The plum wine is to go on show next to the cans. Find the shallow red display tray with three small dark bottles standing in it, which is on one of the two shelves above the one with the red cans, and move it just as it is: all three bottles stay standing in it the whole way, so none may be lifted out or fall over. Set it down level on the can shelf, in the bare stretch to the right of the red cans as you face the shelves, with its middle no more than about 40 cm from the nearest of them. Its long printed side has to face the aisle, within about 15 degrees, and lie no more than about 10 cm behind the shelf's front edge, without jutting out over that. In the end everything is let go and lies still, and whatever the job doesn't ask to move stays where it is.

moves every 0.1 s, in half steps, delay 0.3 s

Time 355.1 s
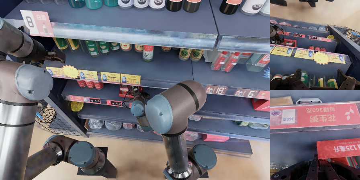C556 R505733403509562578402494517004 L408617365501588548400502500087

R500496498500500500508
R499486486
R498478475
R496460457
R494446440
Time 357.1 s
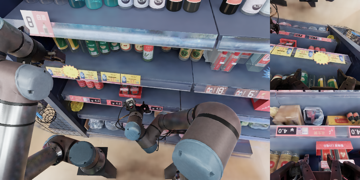C556 R501715371511556582401500514050 L408617365501588548400502500087

hold
hold
hold
hold
hold
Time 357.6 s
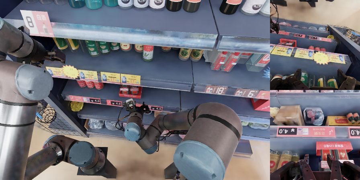C556 R501715370511556582401500514050 L408617365501588548400502500087

hold
hold
hold
hold
hold
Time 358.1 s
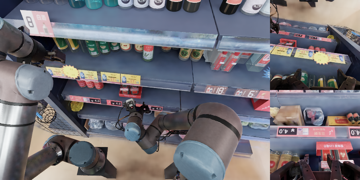C556 R501715370511556582401500514050 L408617365501588548400502500087

hold
hold
hold
hold
hold
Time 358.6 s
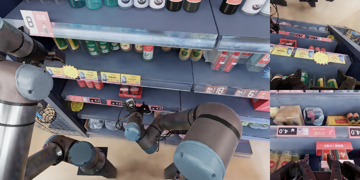C556 R501715370511556582401500514050 L408617365501588548400502500087

done
